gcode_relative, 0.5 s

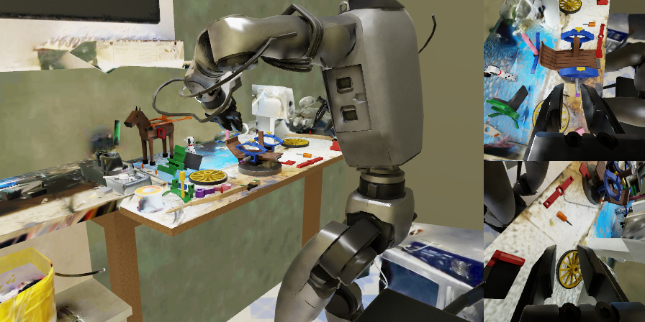R 201 -212 74, 10 69 -71, 64 50 58, 26. L 221 125 121, 14 -71 -69, -98 -21 1, 22. Camera -363 749 302, 64 -71 -29, -74 -67 0

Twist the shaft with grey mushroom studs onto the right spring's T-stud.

T1 G91 G1 X0.4 Y-20.7 Z0.4 A-7.5 B-7.4 C7.8 S26.1
T2 G91 G1 X-0.1 Y-0.2 Z0.6 A0.0 B0.0 C0.0 S21.6
